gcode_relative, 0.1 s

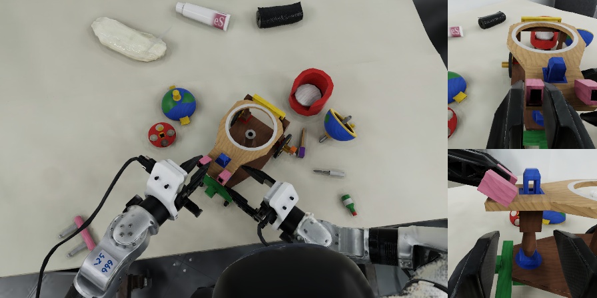R 262 2 103, 72 70 -1, 70 -72 0, 46. L 288 62 146, 69 -69 -22, -71 -70 0, 14. Camera 94 49 686, 37 -5 -93, -13 -99 0

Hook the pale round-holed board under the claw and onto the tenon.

T1 G91 G1 X0.0 Y0.0 Z0.0 A0.0 B0.0 C0.0 S45.5
T2 G91 G1 X-0.1 Y0.1 Z-0.7 A0.0 B0.0 C0.0 S37.7
